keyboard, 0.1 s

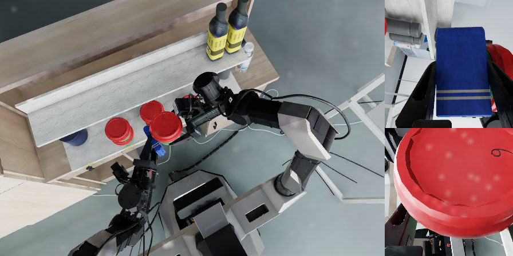R -66 709 204, -85 38 -36, -32 16 93, 75. L -118 724 167, 14 8 99, -15 -98 10, 49. Camera 1117, 0 96 29, 100 0 0

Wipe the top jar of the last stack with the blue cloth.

R> w1 x17 L> d4 r1 s2 q6 j1 x17
